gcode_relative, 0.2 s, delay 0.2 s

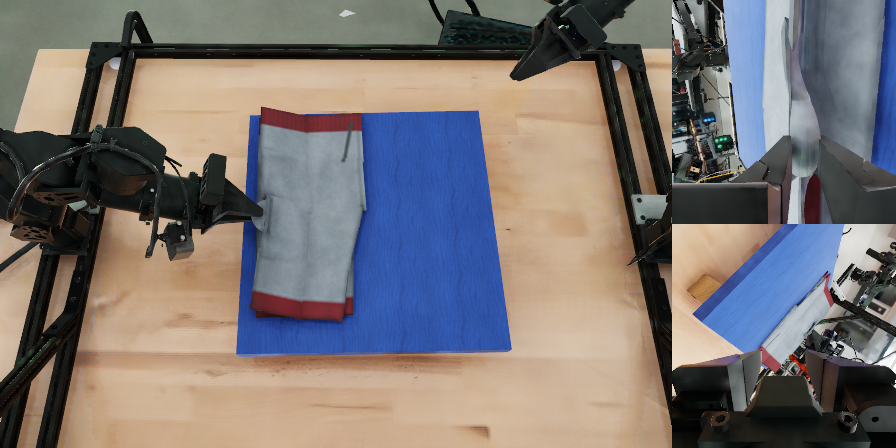R 173 -207 200, -50 71 -50, -63 10 77, 39. L -6 154 130, 1 -88 -47, 0 47 -88, 11. Camera -309 22 801, 39 2 -92, 2 -100 -2

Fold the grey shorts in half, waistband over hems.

T1 G91 G1 X0.0 Y0.0 Z0.0 A0.0 B0.0 C0.0 S39.6
T2 G91 G1 X0.0 Y1.1 Z-3.7 A-0.2 B-0.2 C0.0 S0.0
